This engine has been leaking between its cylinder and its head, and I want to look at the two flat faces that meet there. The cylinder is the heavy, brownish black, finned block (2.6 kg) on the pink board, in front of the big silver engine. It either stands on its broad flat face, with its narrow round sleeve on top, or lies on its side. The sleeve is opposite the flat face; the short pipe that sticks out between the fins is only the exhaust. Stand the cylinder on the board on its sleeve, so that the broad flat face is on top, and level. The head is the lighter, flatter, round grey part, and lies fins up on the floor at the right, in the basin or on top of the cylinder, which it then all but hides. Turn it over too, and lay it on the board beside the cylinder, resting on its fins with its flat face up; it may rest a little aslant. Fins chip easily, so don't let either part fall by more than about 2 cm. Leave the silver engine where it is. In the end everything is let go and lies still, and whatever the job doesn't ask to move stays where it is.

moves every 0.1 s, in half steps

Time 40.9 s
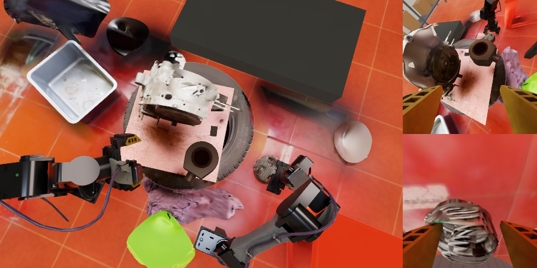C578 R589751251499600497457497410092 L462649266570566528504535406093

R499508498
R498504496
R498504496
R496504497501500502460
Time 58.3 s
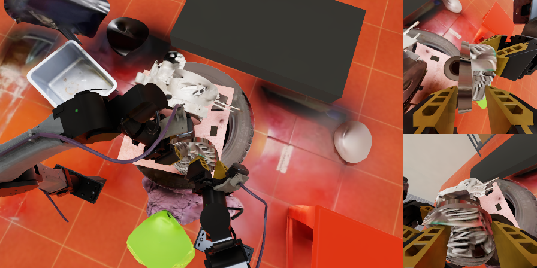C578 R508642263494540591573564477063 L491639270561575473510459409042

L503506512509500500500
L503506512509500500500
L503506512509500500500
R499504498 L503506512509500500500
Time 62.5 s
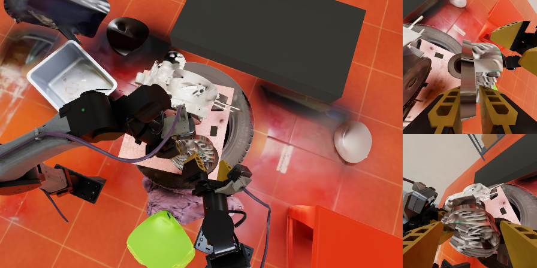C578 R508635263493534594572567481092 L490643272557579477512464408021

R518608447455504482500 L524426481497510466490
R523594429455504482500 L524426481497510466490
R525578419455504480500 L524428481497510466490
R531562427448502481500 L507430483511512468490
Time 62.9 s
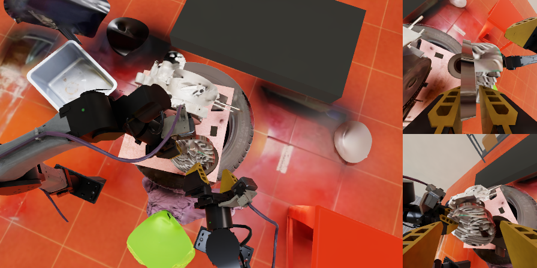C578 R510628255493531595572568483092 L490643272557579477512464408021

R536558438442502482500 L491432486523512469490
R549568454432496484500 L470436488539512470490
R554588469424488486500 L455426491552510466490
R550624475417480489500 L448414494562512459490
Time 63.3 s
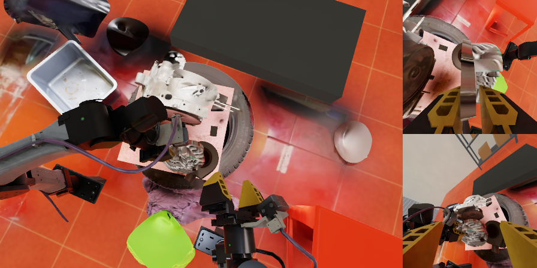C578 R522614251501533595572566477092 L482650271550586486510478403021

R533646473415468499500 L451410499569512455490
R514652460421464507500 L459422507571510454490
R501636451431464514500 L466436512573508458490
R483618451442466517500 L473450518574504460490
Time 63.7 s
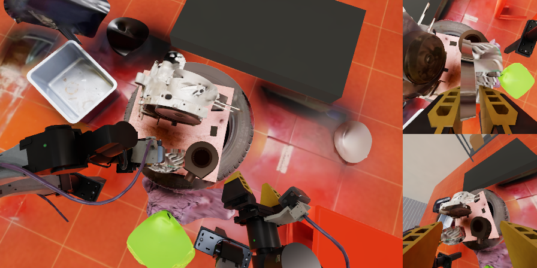C578 R531619249499548588576557470092 L468652268550586507501507400021

R476606451450472520500 L477456520574502460490
R470604461452476521500 L485458523575502457490
R471604467453482523500 L490454525576500454490
R472602474455486522500 L499454530576498454490
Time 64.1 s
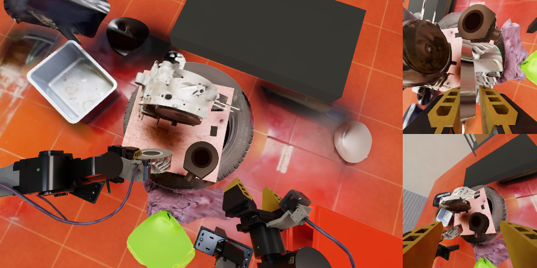C578 R531619247494550587579556474092 L457662266549583528491537407021

R478600477455490522500 L504454531575496452490
R482600477455492522500 L513456536575494452490
R482600477455492522500 L518458538574492451490
R483598479455494522500 L528456540571490450490
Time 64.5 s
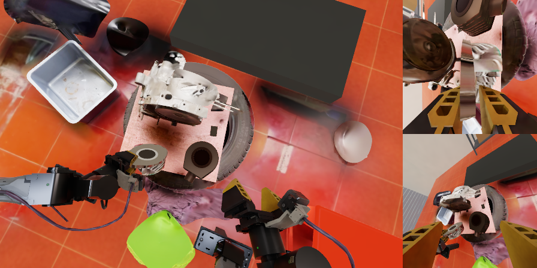C578 R530619247492550586579555475092 L451673266551572547481563425021

R483598479455494522500 L534454541570490448490
R485598478455494522500 L545448543569488446490
R485600478455494522500 L552444543571488445490
R485600478455494522500 L564442544567488445490
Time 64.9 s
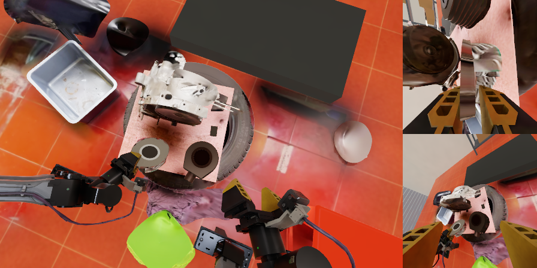C578 R530619247492550586580555475092 L452684269555555563475582449021

R483600479455496522500 L568444545564490444490
R483600479455496522500 L568438543555490444490
R485600478455496522500 L566434539551490440490
R487600478455496522500 L556438533541490442490
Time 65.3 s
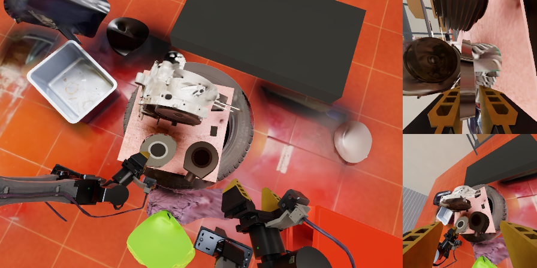C578 R530619247492550586580555475092 L458690271560540570474592470021

R485600478455496522500 L542442531531488445490
R485600478455496522500 L527454527521488452490
R485600478455496522500 L514466520512490461490
R485600478455496522500 L504478513505492469490
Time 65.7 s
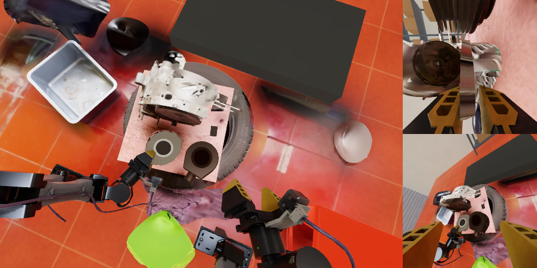C578 R530619247492550586580555475092 L462692273562528573480596481021

R485600478455496522500 L499492512500494478490
R485600478455496522500 L495504509499494485490
R485596478457496521500 L493516508498496492490
R484584477462496518500 L492514506497498495490
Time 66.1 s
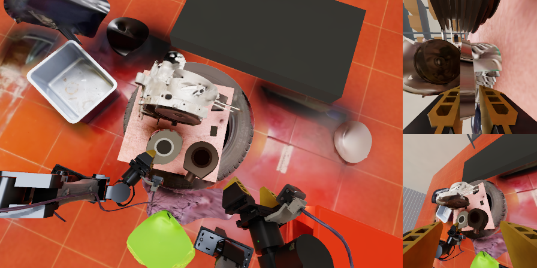C578 R531624247490556582578556471092 L462693274562523575485597482021

R482564473470496517500 L491512504
R482546473478496513500 L489510505
R483544475479498512500 L489510505
R484544477479498512500 L489510505
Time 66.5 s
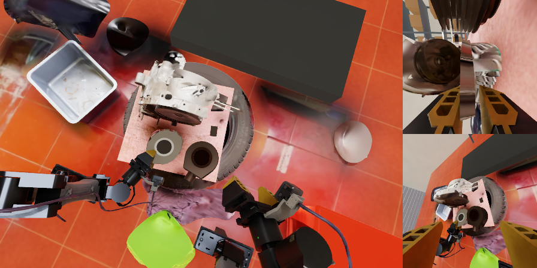C578 R530626247488558580577556470092 L462693274562523575486597482021

R486544476479498512500 L489512505
R486544476479498512500 L489512505
R486544476479500512500 L490510503
R486544476478500511500 L490510503
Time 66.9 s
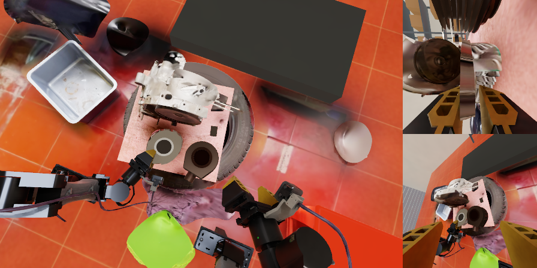C578 R530626247488558580577556471092 L462693274563523575487597482021

R486544476478500511500 L492510502
R486544476478500511500 L492510502
R488544475478500511500 L490510503
R489544477478500511500 L491510504
R488544475478500511500 L492510502
R488544475478500511500 L490510503
R488544475478500511500 L490510503
R488544475478500511500 L491510504
R486544476478500511500 L490510503
R486544476478500511500 L492510502
R489540477480500510500 L490510503
R489536478482500509500 L490510503
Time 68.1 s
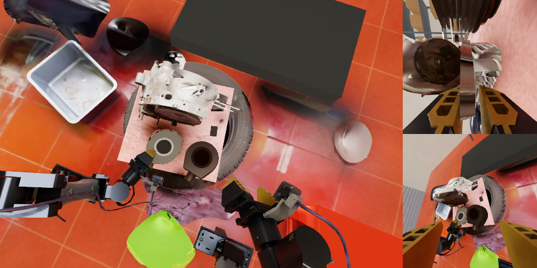C578 R530627247487560579577556470092 L462693274563523575487597482021

R489534478482500509500 L490510503
R488534479482500509500 L490510503
R490534480484500508500 L490510503
R490534480484500508500 L493510504
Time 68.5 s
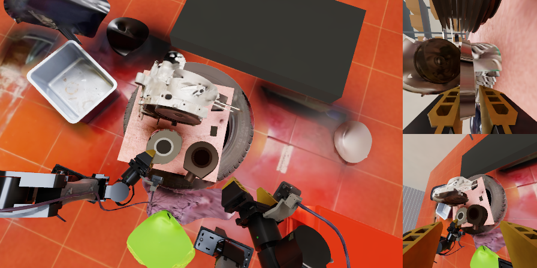C578 R530628247487560579577556469092 L462693274563523574487597482021

R490532480484500508500 L493510504
R489532481484500508500 L495510503
R490532480484500508500 L495510503
R490532480484500508500 L490512498497498504515
R490532480484500508500 L487516495495498504514
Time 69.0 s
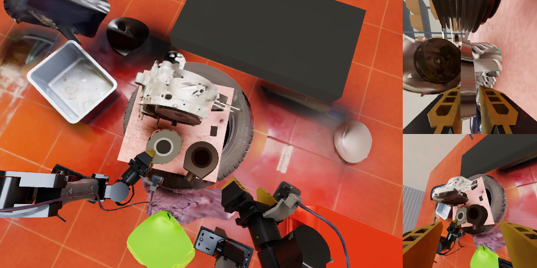C578 R530628247487560579577556469092 L461694274563524574485597481028

R489530481484500508500 L484518490494498505527
R489530481484500508500 L489508486494498501515
R490530480484500508500 L491500482492496497522
R490530480484500508500 L490494480491496495515
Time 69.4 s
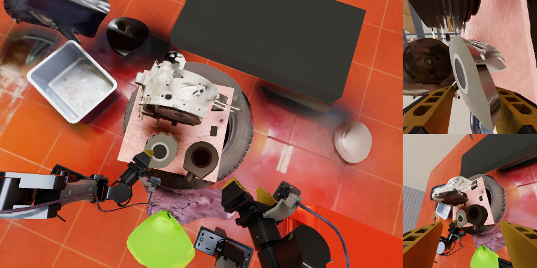C578 R530628247487560579577556469092 L459698273561529573479596479055

R490532480484500508500 L486490480493494495508
R490530480484500508500 L483490479493494495500
R490530480484500508500 L473492473494494496500
R489530481484500508500 L467488469495494498500
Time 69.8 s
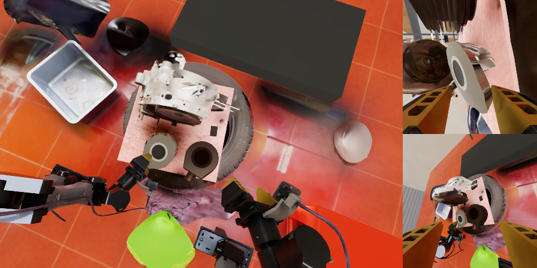C578 R530628247487560579577556469092 L457699269562533572478595476062

R489530481484500508500 L460474468495492498500
R490530480484500508500 L455462471493490499500
R490530480484500508500 L448438490486484507500
R490530480484500508500 L445420507478482515500
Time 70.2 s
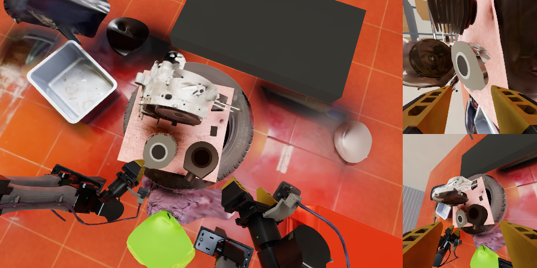C578 R530628247487560579577556469092 L451692263561537570479593469062

R490530480484500508500 L445400533469480524500
R490530480484500508500 L438404550461482534500
R489530481484500508500 L430426561458486543500
R489530481484500508500 L430444552456492546500
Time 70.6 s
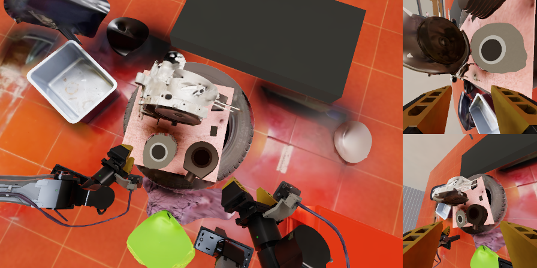C578 R530628247487560579577556469092 L446673273549553569480584449062

R490530480484500508500 L437462531459500540531
R491530482484500508500 L449466514465506533531
R490530480484500508500 L462470496473510522516
R490530480484500508500 L473468491480510514500
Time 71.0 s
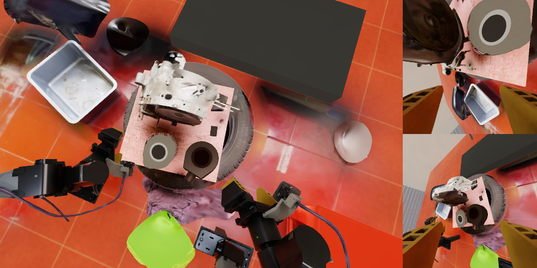C578 R530628247487560579577556469092 L439670279537571560470570435092

R490530480486500507500 L485472487487510506500
R489530481484500508500 L492476488494508501500
R489530481484500508500 L497476490496506497500
R490530480484500508500 L501472493498504496500
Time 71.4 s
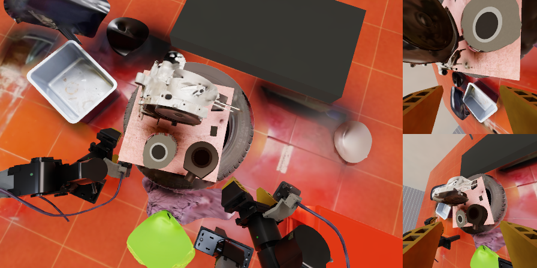C578 R530628247487560579577556469092 L437670278535575557466566433092

R491530482484500508500 L502470495499504494500
R490530480484500508500 L505468496501504493500
R490530480486500507500 L505468497501504493500
R490530480486500507500 L505468497501504493500
R489530481484500508500 L505468497501504493500
R489530481484500508500 L505468497501504493500
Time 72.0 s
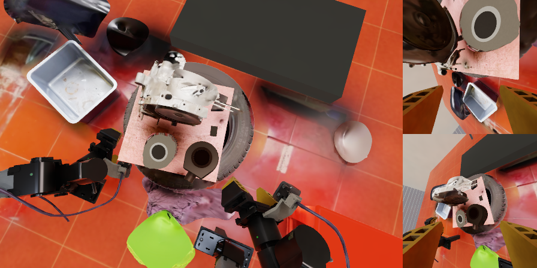C578 R530628247487560579577556469092 L437670278534575556465566433092

R490530480484500508500 L505468497500504491500
R491530482484500508500 L504472498501502493500
R491530482484500508500 L501482497
R490530480486500507500 L499490498
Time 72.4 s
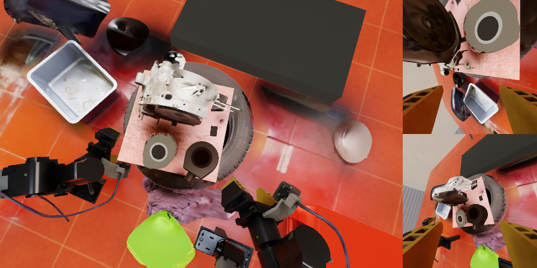C578 R530628247487560579577556469092 L437668278536574556466567433092

R490528480486500507500 L499492498
R489530481486500507500 L502490499
R489530481484500508500 L502490499
R490530480484500508500 L502490499
R491528482486500507500 L502490499
R491530482486500507500 L502490499
R490528480486500507500 L502492499
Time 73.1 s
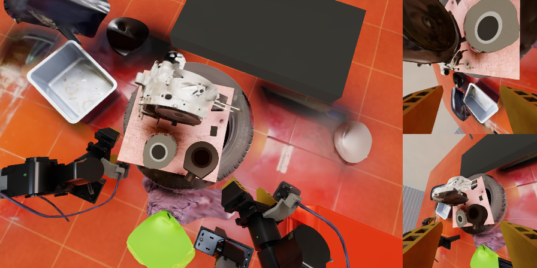C578 R530628247487560579577556469092 L437668278536575556466566433092

R490530480486500507500 L502494499
R489530481486500507500 L500496500
R489530481486500507500 L500496500
R490528480486500507500 L500496500
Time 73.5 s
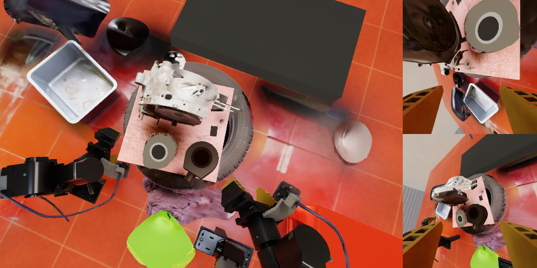C578 R530628247487561579577556469092 L437667278537574556466567433092

R491528482486500507500 L500496500
R491528482486500507500 L500496500
R490528480486500507500
R490528480486500507500
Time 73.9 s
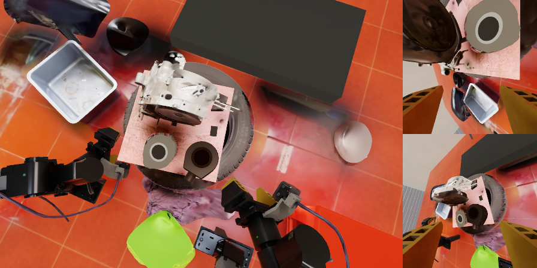C578 R530628247487561579577556469092 L437667278537574556466567433092

R489528481486500507500
R489528481486500507500
R490528480486500507500
R491528482486500507500
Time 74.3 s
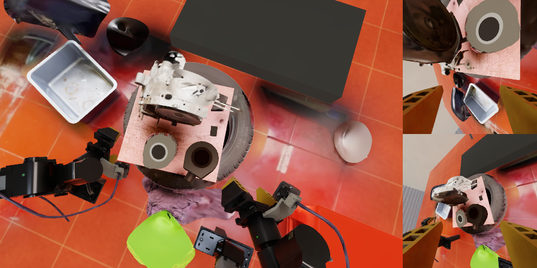C578 R530628247487561579577556469092 L437667278537574556467567434092

R491528482486500507500
R489528481486500507500
R490528480486500507500
R490528480486500507500
R491528482486500507500
R489528481486500507500
R489528481486500507500
R491528482486500507500
R491528482486500507500
R491528482486500507500
R490528480486500507500
done
